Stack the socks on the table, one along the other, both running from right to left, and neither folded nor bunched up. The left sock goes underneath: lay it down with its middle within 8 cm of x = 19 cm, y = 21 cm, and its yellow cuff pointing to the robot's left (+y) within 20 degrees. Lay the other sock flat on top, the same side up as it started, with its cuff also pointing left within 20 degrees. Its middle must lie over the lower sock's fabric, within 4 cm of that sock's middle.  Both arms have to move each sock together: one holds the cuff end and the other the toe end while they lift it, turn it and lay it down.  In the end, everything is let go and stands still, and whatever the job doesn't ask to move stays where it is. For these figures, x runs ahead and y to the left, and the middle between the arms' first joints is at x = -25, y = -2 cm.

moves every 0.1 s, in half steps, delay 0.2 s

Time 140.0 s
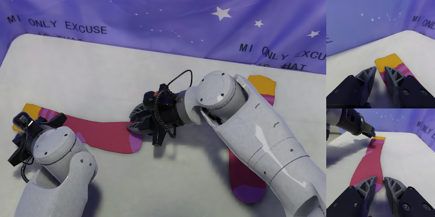C562 R483697343422562510512499599029e565635268 L419697340440562552566500576030e437665231

hold
hold
hold
R500490500500506500500 L500492500500504500500
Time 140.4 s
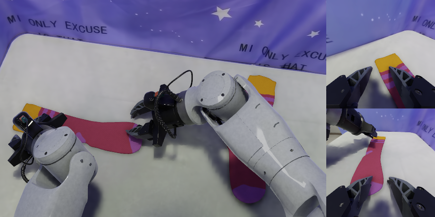C562 R483697343422562509512500599041e565635268 L419697340440562552566500576042e437665230

R502482500500512500500 L502482502502508500500
R507468494500520500500 L511466504502512500500
R513462491500526500500 L520458506500516500500e520498486
R525456481502530502500 L545452511502524502500e526498487
R535456472500536500500 L564456513502526500500
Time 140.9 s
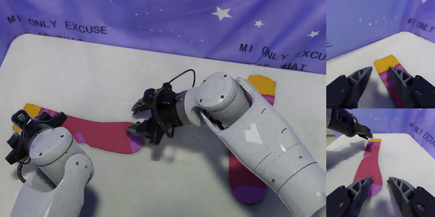C562 R484692343424562518524500597041e570636264 L421693340444561556571500571042e436665229

R546466464500538500500 L581464518502532500500
R545472458500536502500 L594468522502534500500
R550486455498536500500 L599476523502534500500
R550490457500536500500 L601482524504536499500
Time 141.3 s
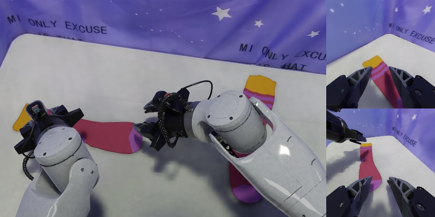C562 R491684339431562539549499587041e580639251 L435685343456561566583500555042e439665228

R552496455500538500500 L603488524502536500500
R552500453498538500500 L603492524502536502500
R552504453498538502500 L603494524502538502500
R552504455498538502500 L601498522502538502500
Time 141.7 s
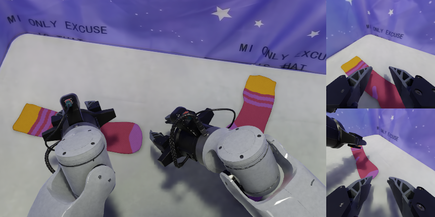C562 R502681332445561556571499571041e585642234 L455682348475560576594498533042e438665231

R551510451496538501500 L603500524502536502500
R552508453498538500500 L603502524502536502500
R550512453498538500500e498498431 L603504524502536502500
R550512453498538500500e497496435 L601504524502536502500
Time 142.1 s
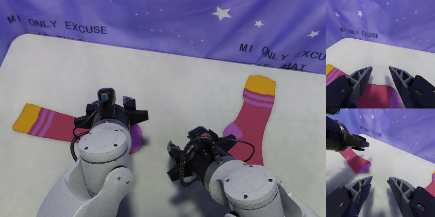C562 R513681325463561570588499548041e586645218 L476682352496559581600498507042e436665238

R550512453498536500500 L601506522500536502500e485490568
R548512455498536502500 L597506523502534502500e484486573
R548514455498538502500 L597504525505536503500
R548514455498538502500 L601508524502536502500
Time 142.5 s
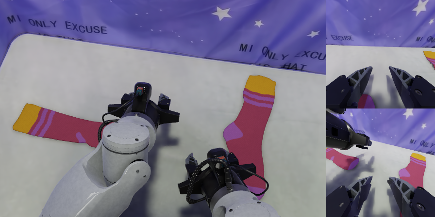C562 R525682317483561577598499522041e584645205 L498683357517558580598497481042e434663249

R548514455498538502500 L597508525502534502500
R548514457498538500500 L595508525502534502500
R550516455498540500500 L597510525503536504500
R550516457498540502500 L599510525505536503500
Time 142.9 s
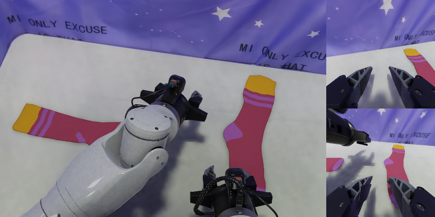C562 R536684309505561579600499494041e579646195 L518685361537557574590498457042e435659262

R541516463498532502500 L582508522504528501500
R534512468498526502500 L565508519502522502500
R524508477500520500500 L544506515500516502500e518472539
R515504485500514500500 L529502512500512502500
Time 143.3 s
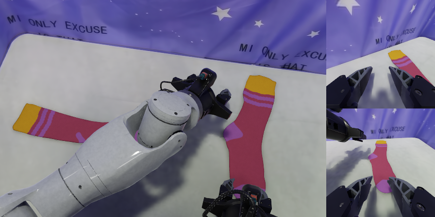C562 R545687301524561575595500469041e573647188 L537687364553556564578499437042e439653274

R505504493 L513500505502506502500
R501504496 L505500503
L500500500
hold
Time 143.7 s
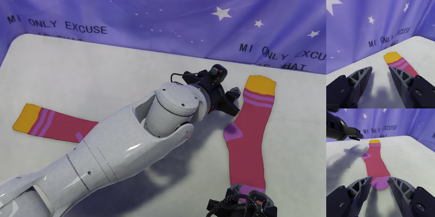C562 R548687299530561573592500462041e570647185 L542687366557556561573500432042e442650279

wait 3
R509506502 L511504506
R515510505 L524508509
R528520507 L544518514
R534528507 L553528520
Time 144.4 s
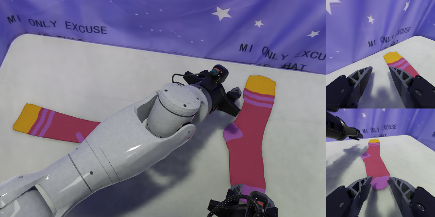C562 R549688299530562573592500461041e570647185 L544688367556556561573500432042e444649279

R534532505500502498500 L548534517
R527534505 L538536515
R517530505 L523530512
R513522503 L514524507
